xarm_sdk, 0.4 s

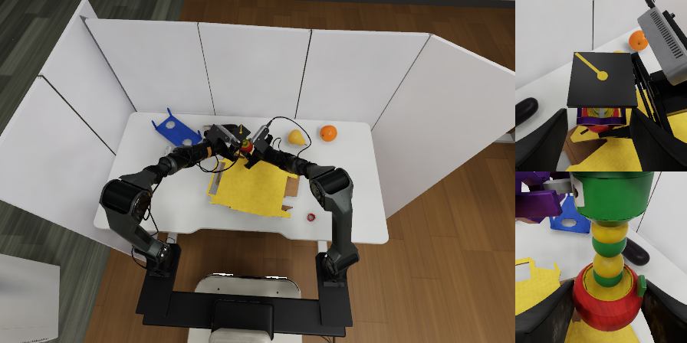R 433 30 141, 54 72 -43, 83 -54 13, 58. L 404 74 223, 62 -62 -48, -69 -72 4, 55. Camera -153 -38 1067, 46 2 -89, 5 -100 1
right.set_servo_cartesian([433.1, 30.1, 141.4, 162.8, -63.1, 72.3])
right.set_gripper_position(490)
left.set_servo_cartesian([403.6, 74.2, 222.9, 175.0, -61.0, -39.1])
left.set_gripper_position(470)

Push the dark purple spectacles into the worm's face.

right.set_servo_cartesian([433.1, 30.1, 141.6, 162.7, -63.2, 72.4])
right.set_gripper_position(399)
left.set_servo_cartesian([383.4, 89.7, 211.6, 175.6, -61.0, -39.5])
left.set_gripper_position(132)
